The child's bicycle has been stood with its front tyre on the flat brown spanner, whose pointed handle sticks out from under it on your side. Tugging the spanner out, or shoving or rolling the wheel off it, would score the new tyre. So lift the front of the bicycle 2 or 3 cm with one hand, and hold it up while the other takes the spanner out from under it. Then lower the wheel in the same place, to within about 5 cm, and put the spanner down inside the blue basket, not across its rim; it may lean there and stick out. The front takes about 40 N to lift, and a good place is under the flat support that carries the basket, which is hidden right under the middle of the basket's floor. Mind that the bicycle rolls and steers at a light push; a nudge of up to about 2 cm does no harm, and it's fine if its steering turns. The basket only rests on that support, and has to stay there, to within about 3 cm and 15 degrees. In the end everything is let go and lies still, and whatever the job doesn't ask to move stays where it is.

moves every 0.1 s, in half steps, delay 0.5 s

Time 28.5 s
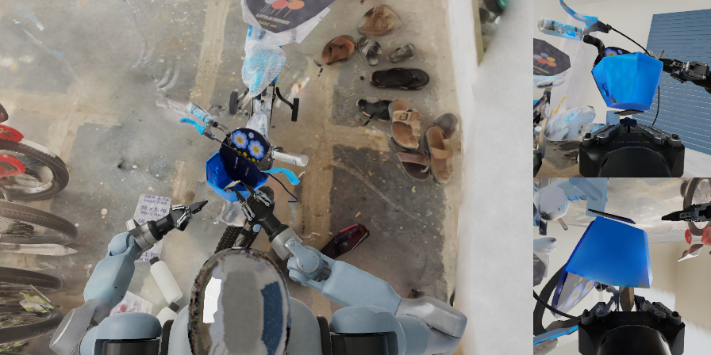C564 R483774375436497577423501436025e609766275 L458811378587478545541480411000e390778269

hold
hold
hold
hold
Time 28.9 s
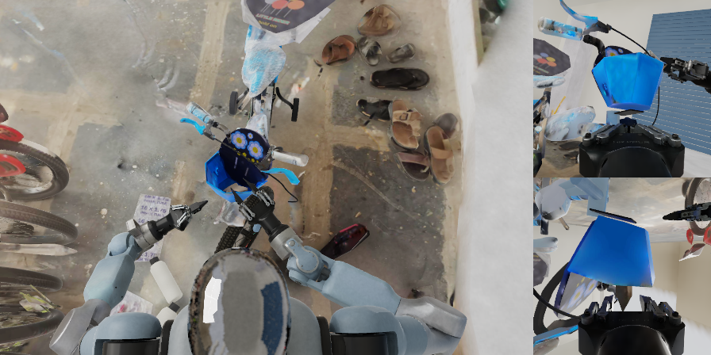C564 R483774376437496577423501437046e609766275 L458811378587478545541480411000e390778269

hold
R502502496
R504502494498500498500
R511500483499502492500
R516496473497504490500
R519496457495506486500
R523496449495508482500e531464492
R524494443495508482500e530462496
